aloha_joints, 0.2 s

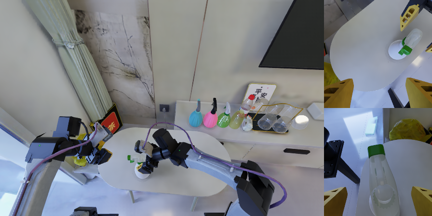R joints 51 95 69 -13 -31 -19, 227 95 194, 3 84 -55, 100 -7 -6, 76. L joints -2 67 81 -78 25 40, 235 232 286, 39 -44 -81, -74 -67 1, 61. Camera -65 -14 867, 67 0 -74, -1 -100 -1
[-0.028, 1.169, 1.421, -1.364, 0.443, 0.695, 0.66, 0.884, 1.661, 1.202, -0.233, -0.538, -0.333, 0.81]

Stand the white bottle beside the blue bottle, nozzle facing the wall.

[-0.020, 1.159, 1.414, -1.370, 0.420, 0.684, 0.67, 0.887, 1.686, 1.152, -0.114, -0.544, -0.334, 0.77]
